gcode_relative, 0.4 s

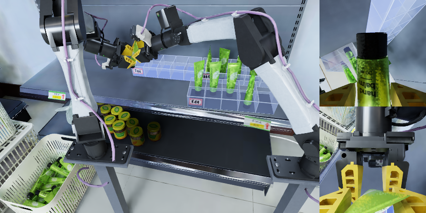R 360 251 631, 12 92 -37, 86 9 50, 38. L 382 271 588, 33 -80 -50, 87 5 49, 32. Camera -416 1 1016, 75 17 -64, 16 -98 -8

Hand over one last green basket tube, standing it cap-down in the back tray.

T1 G91 G1 X0.2 Y0.1 Z1.2 A0.1 B-0.1 C0.5 S0.0
T2 G91 G1 X0.0 Y0.0 Z0.0 A-0.1 B0.2 C0.1 S43.5
